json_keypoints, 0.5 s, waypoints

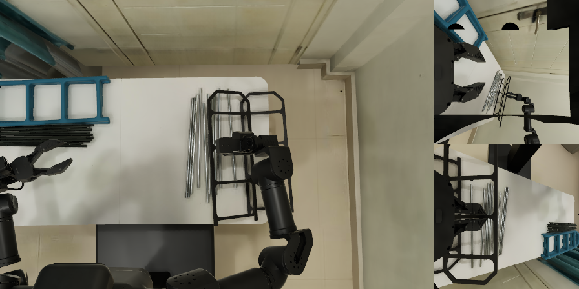R 420 -331 142, -2 45 -90, 100 5 1, 11. L 404 228 197, 44 -86 -26, -88 -48 8, 64. Camera 319 -307 1434, 9 0 -100, -1 -100 0
{"right": {"points": [421.6, -384.1, 249.3, 404.2, -331.4, 141.8, 434.9, -329.8, 142.0]}, "left": {"points": [350.9, 330.6, 227.8, 367.0, 207.5, 200.3, 440.9, 247.6, 193.5]}}

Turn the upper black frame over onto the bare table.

{"right": {"points": [422.9, -328.0, 278.3, 411.0, -247.8, 189.2, 430.9, -247.0, 189.5]}, "left": {"points": [370.0, 293.4, 234.2, 374.6, 169.2, 214.8, 445.2, 195.6, 209.6]}}
